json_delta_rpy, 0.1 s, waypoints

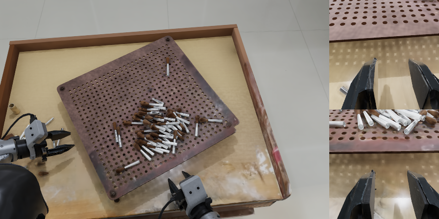R 190 -253 48, 82 47 -33, 50 -87 1, 35. L 298 49 46, 40 -83 -38, -90 -44 0, 35. Camera -49 -223 788, 52 1 -86, 1 -100 0

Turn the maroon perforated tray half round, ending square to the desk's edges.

{"right": {"position": {"x": -29.4, "y": 48.7, "z": 0.2}, "rotation": {"roll": 0.4, "pitch": 0.2, "yaw": 13.9}, "grip": 0.45}, "left": {"position": {"x": 50.5, "y": 30.8, "z": 3.6}, "rotation": {"roll": -0.7, "pitch": -0.4, "yaw": 16.3}, "grip": 0.45}}
